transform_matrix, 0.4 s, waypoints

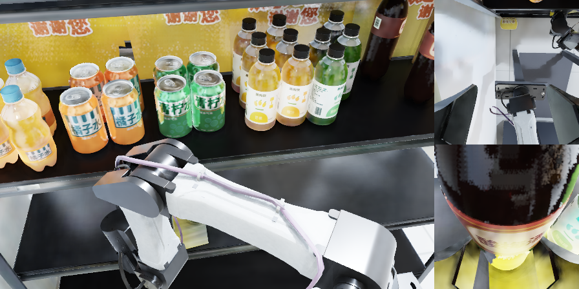R 390 38 -228, 97 -15 -17, -14 -99 4, 62. L 188 276 311, 46 1 -89, 2 -100 0, 87. Camera -164 -32 486, 72 -11 -69, -16 -99 0
right matrix: 0.176 -0.140 0.974 0.390 0.019 -0.989 -0.146 0.038 0.984 0.044 -0.172 -0.228; gripper: 0.062
left matrix: 0.889 0.025 0.458 0.188 0.020 -1.000 0.015 0.276 0.458 -0.004 -0.889 0.311; gripper: 0.087

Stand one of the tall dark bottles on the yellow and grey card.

right matrix: 0.168 -0.080 0.983 0.396 -0.001 -0.997 -0.081 0.050 0.986 0.012 -0.168 -0.231; gripper: 0.020
